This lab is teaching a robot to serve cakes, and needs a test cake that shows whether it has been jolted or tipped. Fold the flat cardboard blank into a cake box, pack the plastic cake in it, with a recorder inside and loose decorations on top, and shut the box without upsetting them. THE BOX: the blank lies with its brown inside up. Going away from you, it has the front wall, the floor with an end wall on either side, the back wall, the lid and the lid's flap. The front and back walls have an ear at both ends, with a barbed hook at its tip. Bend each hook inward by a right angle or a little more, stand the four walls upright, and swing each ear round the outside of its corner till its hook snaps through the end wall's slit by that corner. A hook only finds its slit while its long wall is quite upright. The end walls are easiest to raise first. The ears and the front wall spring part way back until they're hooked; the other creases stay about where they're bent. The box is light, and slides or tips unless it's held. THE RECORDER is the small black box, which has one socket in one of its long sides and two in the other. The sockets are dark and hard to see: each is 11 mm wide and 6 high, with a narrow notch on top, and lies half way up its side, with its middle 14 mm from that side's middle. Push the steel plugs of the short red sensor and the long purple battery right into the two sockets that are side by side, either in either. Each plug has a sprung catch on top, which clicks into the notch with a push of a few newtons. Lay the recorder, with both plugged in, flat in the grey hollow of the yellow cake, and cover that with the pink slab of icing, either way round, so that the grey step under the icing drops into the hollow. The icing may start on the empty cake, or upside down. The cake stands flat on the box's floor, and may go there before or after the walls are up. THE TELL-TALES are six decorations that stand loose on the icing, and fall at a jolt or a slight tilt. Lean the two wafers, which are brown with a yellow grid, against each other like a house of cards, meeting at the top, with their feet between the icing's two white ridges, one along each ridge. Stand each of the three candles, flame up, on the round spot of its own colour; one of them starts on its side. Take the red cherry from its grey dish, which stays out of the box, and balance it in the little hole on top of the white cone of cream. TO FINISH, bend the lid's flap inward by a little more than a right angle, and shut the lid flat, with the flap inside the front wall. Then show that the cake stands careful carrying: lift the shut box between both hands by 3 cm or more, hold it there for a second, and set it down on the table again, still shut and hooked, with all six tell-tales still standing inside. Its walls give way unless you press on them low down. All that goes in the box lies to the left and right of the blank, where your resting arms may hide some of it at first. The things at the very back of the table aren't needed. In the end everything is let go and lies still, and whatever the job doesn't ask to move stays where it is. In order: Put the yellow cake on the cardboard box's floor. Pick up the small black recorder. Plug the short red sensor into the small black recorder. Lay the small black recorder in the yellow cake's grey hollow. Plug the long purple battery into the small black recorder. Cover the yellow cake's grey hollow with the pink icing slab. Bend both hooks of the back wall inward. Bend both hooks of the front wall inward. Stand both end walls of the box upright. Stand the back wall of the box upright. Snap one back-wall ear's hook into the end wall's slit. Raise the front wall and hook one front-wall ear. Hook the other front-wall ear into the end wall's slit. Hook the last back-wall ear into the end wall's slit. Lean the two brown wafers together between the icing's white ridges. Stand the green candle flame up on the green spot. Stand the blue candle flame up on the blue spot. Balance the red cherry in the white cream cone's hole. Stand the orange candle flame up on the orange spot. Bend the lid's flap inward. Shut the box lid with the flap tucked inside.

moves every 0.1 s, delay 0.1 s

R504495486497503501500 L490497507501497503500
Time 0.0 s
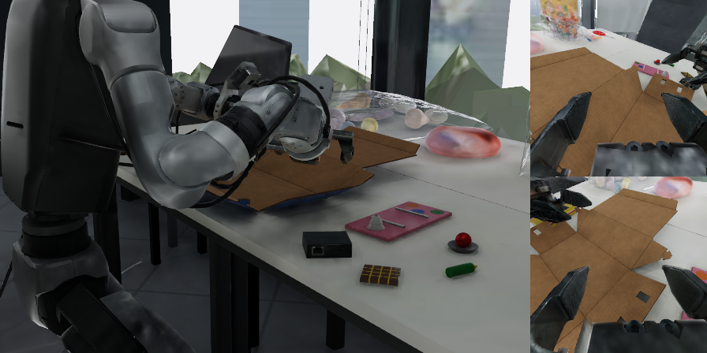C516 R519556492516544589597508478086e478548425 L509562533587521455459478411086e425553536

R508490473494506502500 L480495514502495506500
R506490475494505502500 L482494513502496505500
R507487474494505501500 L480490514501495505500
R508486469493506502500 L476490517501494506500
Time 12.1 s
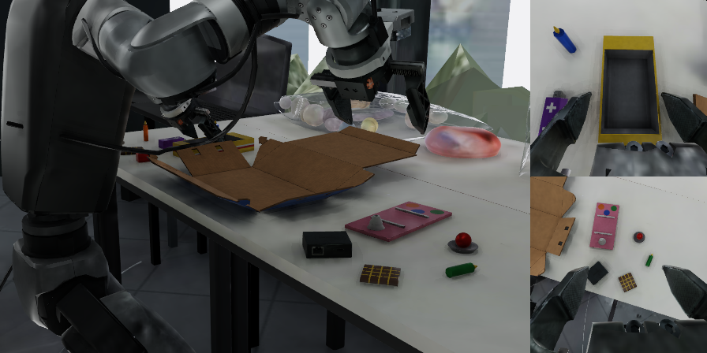C516 R535533439536579550580501440086e479516409 L472580579551576541566497425086e411546544

L508505503
L508505503
L508505503
L506503502
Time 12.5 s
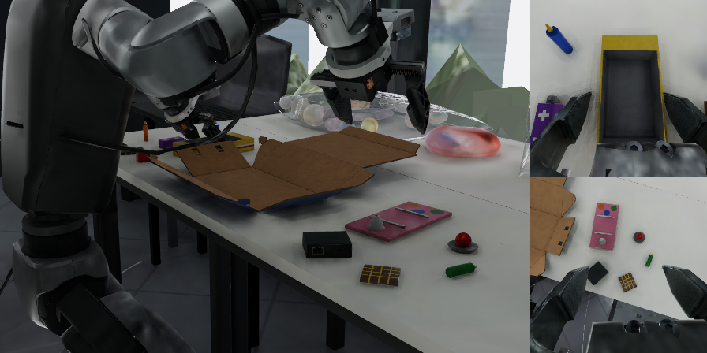C516 R535533439536579550580501440086e479516409 L474582581551576541566497425086e412546544

L505501501
L504498499
L504498499
L504498499
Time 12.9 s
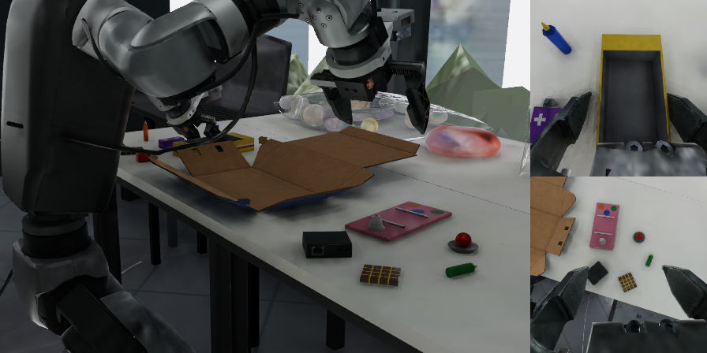C516 R535533439536579550580501440086e479516409 L474583581550576542566497425086e413546544

L504498499
L504498499
L504497499
L504497499
L502498499
L502499499
L502499499
L502498499500500500473
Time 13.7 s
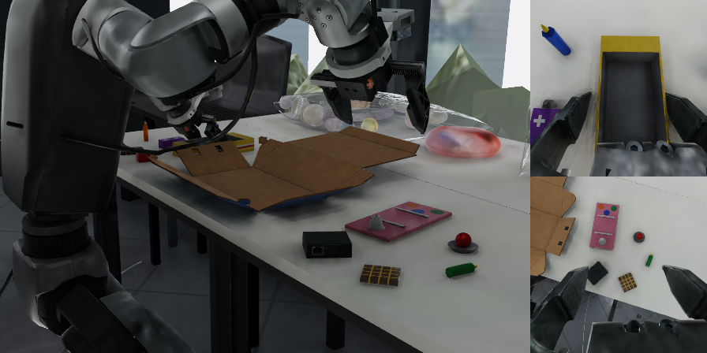C516 R535533439536579550580501440086e479516409 L475583581551575542566497425086e413546544

L502499499500500500473
L502499499500500500485
L501499499500500500490
L501499499500500500490
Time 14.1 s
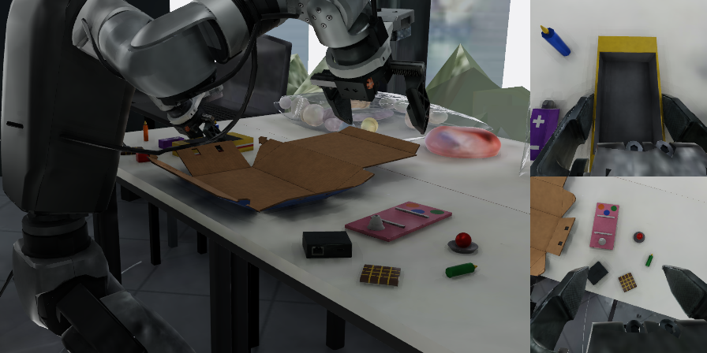C516 R535533439536579550580501440086e479516409 L475583581551575542566497425070e413546544

L501499499500500500490
hold
hold
hold
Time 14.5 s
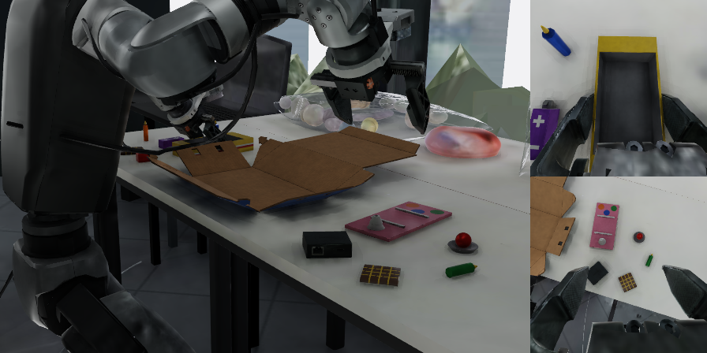C516 R535533439536579550580501440086e479516409 L475583581551575542566497425070e413546544

hold
L501499499
hold
hold
hold
